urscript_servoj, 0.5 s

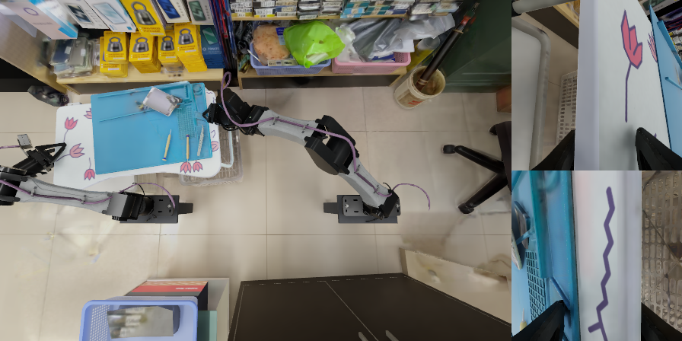R joints 57 148 112 -3 -11 67, 332 178 505, 26 75 -61, 4 -63 -77, 44. L joints 78 146 105 -88 55 68, 213 720 505, 73 -52 -45, 9 -57 82, 38. Camera 0 -1 1296, 16 1 -99, 0 -100 -1
servoj([1.0011, 2.5785, 1.9591, -0.0483, -0.1917, 1.1740]) # right
rq_move(129) # right
servoj([1.3551, 2.5401, 1.8322, -1.5277, 0.9686, 1.1874]) # left
rq_move(148) # left

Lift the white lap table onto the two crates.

servoj([1.0672, 2.7637, 2.0645, 0.1631, -0.1127, 1.2108]) # right
rq_move(254) # right
servoj([1.3527, 2.7790, 1.9504, -1.6103, 1.0859, 1.4511]) # left
rq_move(255) # left
